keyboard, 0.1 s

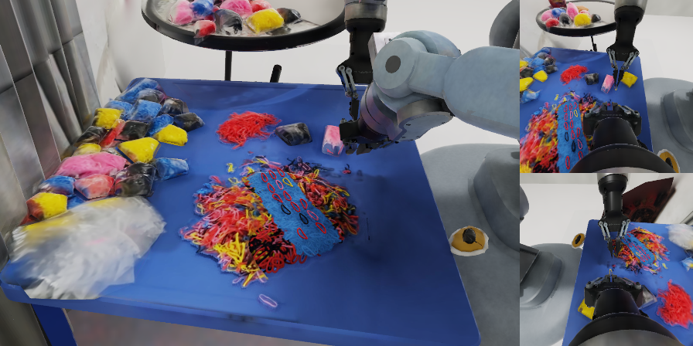R 184 501 729, -5 81 -58, -100 -1 6, 7. L 164 499 657, -5 81 58, 100 0 9, 15. Camera 558, 1 64 77, 100 -1 0

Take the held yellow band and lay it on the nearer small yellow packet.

R> d11 f2 w18 x6 L> a18 f5 s11 q6
